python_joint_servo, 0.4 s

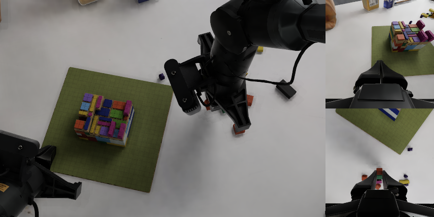R joints 41 107 -55 5 43 -73, 277 -151 35, 1 6 -100, 100 5 1, 14. L joints -32 103 -15 1 -43 2, 271 132 13, 62 -40 -68, -54 -84 0, 0. Camera 8 -3 688, 39 -9 -92, -27 -96 -2
right.servo_j([0.708, 1.867, -0.966, 0.088, 0.745, -1.267])
right.gripper.move(0.014)
left.servo_j([-0.559, 1.802, -0.263, 0.018, -0.747, 0.027])
left.gripper.move(0.000)

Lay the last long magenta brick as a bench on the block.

right.servo_j([0.680, 1.915, -0.937, 0.222, 0.649, -1.364])
right.gripper.move(0.009)
left.servo_j([-0.561, 1.800, -0.265, 0.015, -0.711, 0.025])
